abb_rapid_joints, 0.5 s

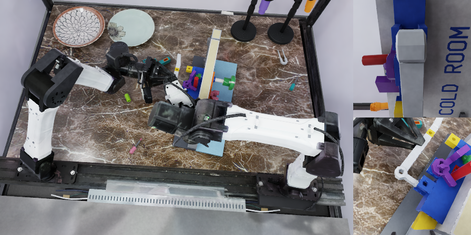R joints 83 101 94 -63 40 42, 173 -34 225, 67 15 -73, 42 -88 21, 25. L joints -34 127 64 61 65 91, 319 4 142, -16 -99 -1, -2 1 -100, 13. Camera -156 -26 926, 39 1 -92, 6 -100 2
T_ROB_R: MoveAbsJ [83.5,101.0,94.4,-63.2,40.0,42.5], vmax, fine, tool0;
T_ROB_R: g_MoveTo 24.5;
T_ROB_L: MoveAbsJ [-33.8,126.6,63.6,60.5,65.0,90.9], vmax, fine, tool0;
T_ROB_L: g_MoveTo 13.4;

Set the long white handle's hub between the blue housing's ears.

T_ROB_R: MoveAbsJ [83.5,101.0,94.4,-63.2,39.9,42.5], vmax, fine, tool0;
T_ROB_R: g_MoveTo 23.8;
T_ROB_L: MoveAbsJ [-34.3,128.0,65.5,62.3,64.7,89.1], vmax, fine, tool0;
T_ROB_L: g_MoveTo 0.0;
